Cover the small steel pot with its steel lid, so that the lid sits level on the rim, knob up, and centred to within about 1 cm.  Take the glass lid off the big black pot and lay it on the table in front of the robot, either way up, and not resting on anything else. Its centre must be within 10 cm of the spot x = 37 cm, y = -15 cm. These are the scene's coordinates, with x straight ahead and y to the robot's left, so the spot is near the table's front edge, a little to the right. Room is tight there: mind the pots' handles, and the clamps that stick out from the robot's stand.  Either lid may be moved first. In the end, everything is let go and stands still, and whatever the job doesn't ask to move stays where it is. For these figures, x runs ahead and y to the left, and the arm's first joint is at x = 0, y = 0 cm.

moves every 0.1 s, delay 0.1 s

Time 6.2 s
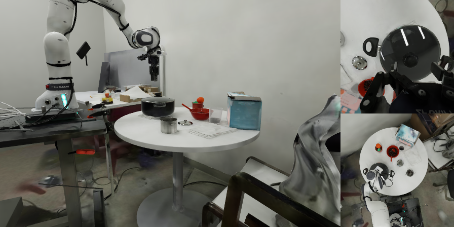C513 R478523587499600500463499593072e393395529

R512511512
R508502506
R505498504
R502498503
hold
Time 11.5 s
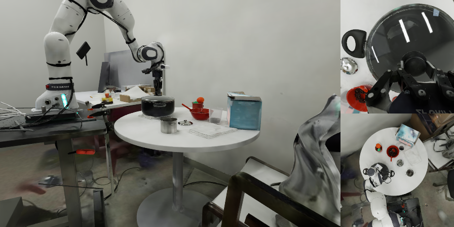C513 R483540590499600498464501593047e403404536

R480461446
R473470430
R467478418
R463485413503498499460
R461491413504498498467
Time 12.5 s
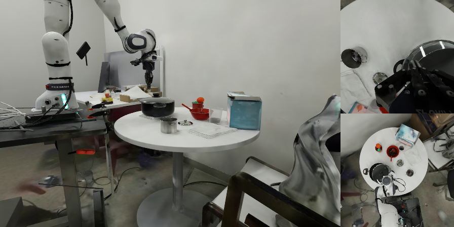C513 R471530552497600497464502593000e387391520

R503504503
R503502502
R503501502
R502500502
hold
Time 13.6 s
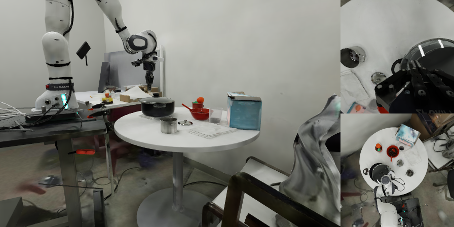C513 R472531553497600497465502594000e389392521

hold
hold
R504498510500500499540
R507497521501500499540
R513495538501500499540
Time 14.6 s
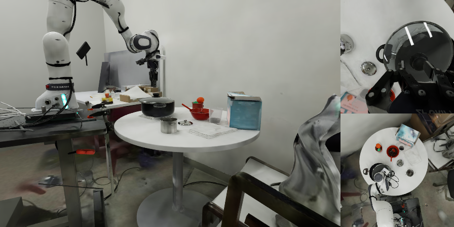C513 R479527574501600500464500593052e392394526

R508500524500501502520
R505501513499501502511
R501501505
R499501502
R498500502
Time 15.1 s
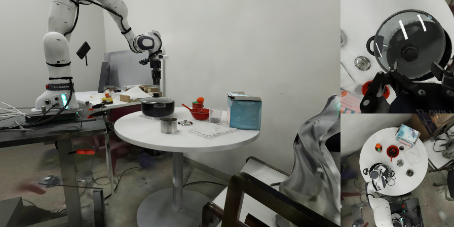C513 R482527580501600500465500593072e395397529

R497500501
R498500502
hold
hold
hold
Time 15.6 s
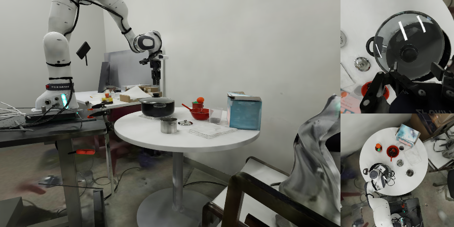C513 R481527581500600499465501594072e396397529

hold
hold
hold
hold
hold
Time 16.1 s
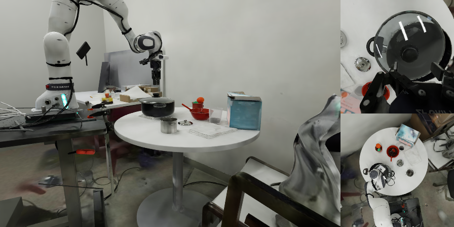C513 R481527581500600499465501594072e396397530

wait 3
R499509498
R499519497
R499531497
R500539497
R501540498
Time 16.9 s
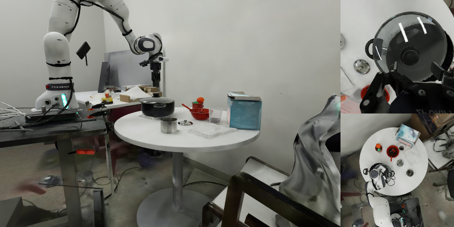C513 R480533580498600499466501594072e398399531

R501538499
R501529500
R501521500501499498500
R502511501501499497500
R502505501501499497500
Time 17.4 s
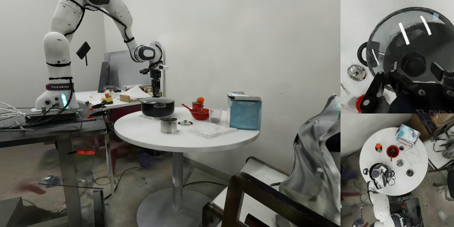C513 R480544579497600498466501594072e403403534

R503501501501499497500
R502500500501499497500
R502500500
hold
R499501498
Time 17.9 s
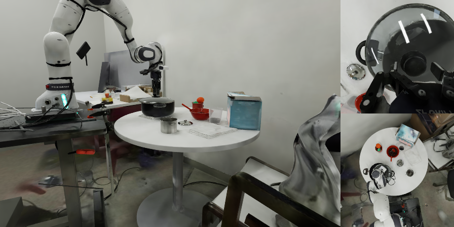C513 R481544580499600500466500594072e404403534

R498501498
R499500498
R499499498
R500498498
R500498499
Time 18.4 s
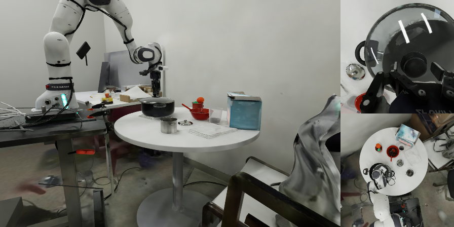C513 R481545580500600500465500594072e404403534

R500498499
hold
hold
hold
R499498500500500500460
R499499500500500501460
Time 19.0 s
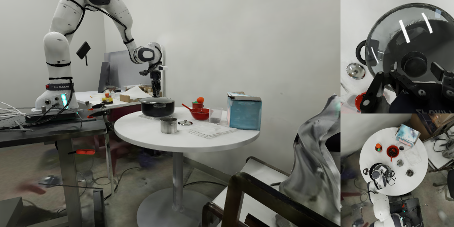C513 R481544580500600499465501594069e404403534

R499500499500500501460
R499500499500500501460
R499500499500500501460
R499500499500500501460
R499500499500500501460
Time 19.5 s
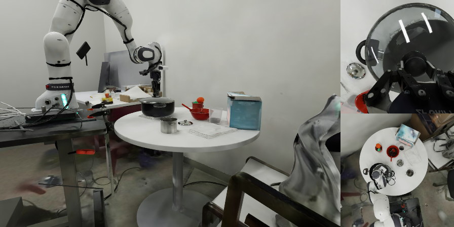C513 R481544580501600499465501594047e403403534

R499500499500500501460
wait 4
R499493500
R499485500
R499473498
R500462497
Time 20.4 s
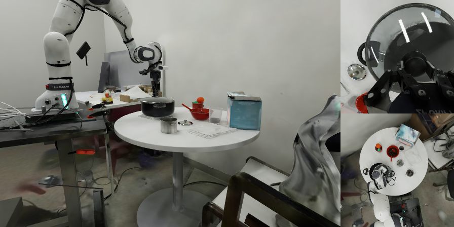C513 R480543578499600498465501594047e402402533

R496457485
R491456474
R482465454
R476473440
R471481428502500498490
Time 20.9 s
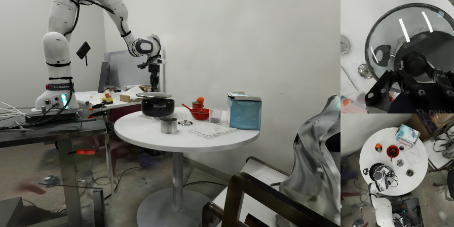C513 R476533566498600497464502593047e394396526

R469485424503501497490
R469487424504501496490
R470488425504500495490
R473490430504500495490
R477492435503500494490
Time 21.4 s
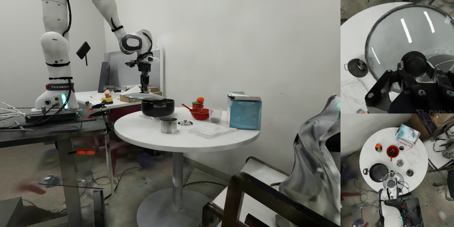C513 R463532534495600497465501594047e383389515

R484502448503500494490
R490512458502499494490
R498530474502499494490
R504544485501499494490
R510559495501500495490
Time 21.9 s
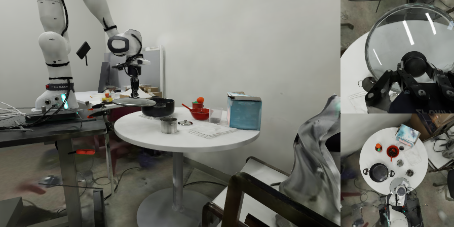C513 R454540518496600499465499594047e382389511

R514569499500500496490
R518569500500500496490
R520566501500500496490
R523556502500500496490
R524547502500500496490
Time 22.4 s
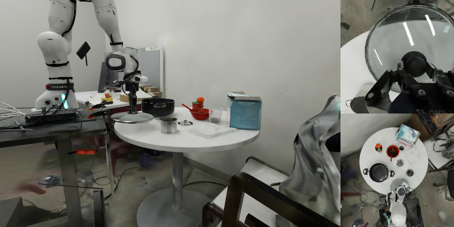C513 R451563517496600499465499594047e401398515

R523534503500500495490
R522525503501500495490
R521514503501501495490
R519507503501501495490
R517503503500501496490
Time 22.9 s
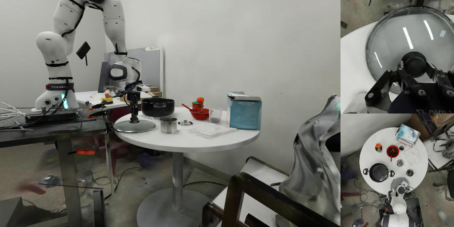C513 R453572516497600499465499593047e412406515

R515502503500500496490
R515502503500500496490
R515502503500500496490
R513502503500500497490
R509502503
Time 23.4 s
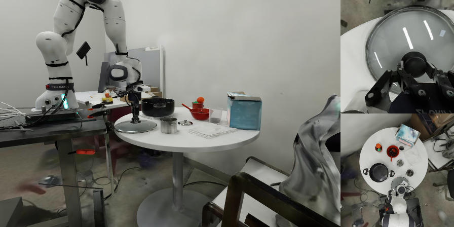C513 R456572517499600500465500594047e413406515

R505503502
R502503501
R500502500
R499502500
R498502500
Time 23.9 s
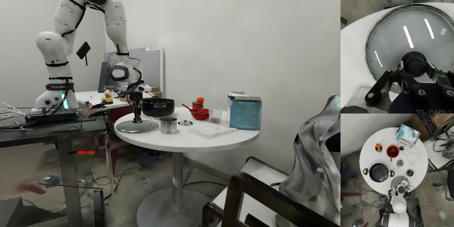C513 R458572517500600500465500594047e414407516

R498502500
R498501500500500500515
R498500500500500500515
R498498500500500500515
R497496500500500501510
R497486500
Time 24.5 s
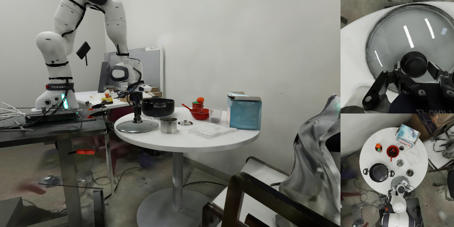C513 R458572517501600500464501593062e413407516

R498477499
R501461500
R503446500
R513438504
R521435507
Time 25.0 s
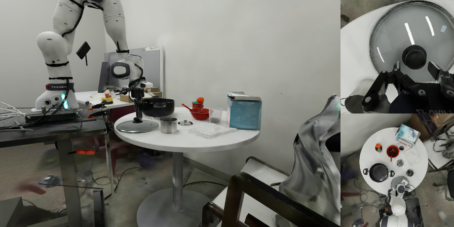C513 R462564518502600499463502593062e408403517

R537443511
R548452511500502502500
R562466512500502503500
R570477511499502503500
R578488511498502504500
